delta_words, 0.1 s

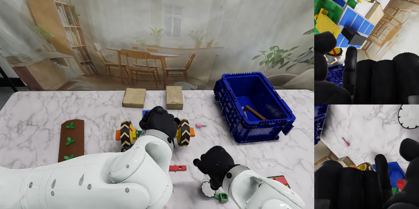R 166 593 256, -1 100 2, 24 2 -97, 30, tips -18 -137 198, -6 -170 192, -30 -137 94, -13 -136 82, 2 -128 80. L 1 483 327, -17 96 23, 18 -20 96, 26, tips -32 149 186, -22 173 181, -29 139 86, -18 136 76, 1 130 70. Camera 715, 0 73 68, 100 0 0

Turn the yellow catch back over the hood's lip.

R open 4i500500500 L right 5 down 3 near 4 tipnear 2 ccw 2 tipright 2 close 2
